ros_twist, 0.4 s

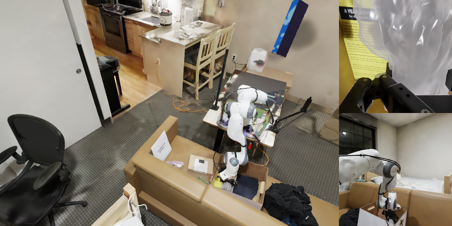R 598 70 98, 0 6 -100, -8 100 5, 70. Camera 1578 46 1680, -65 -36 -66, -48 87 0

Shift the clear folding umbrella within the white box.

twist: {linear: {x: -0.002, y: 0.000, z: 0.001}, angular: {x: 0.00, y: 0.00, z: 0.00}}
gripper: {position: 0.037}
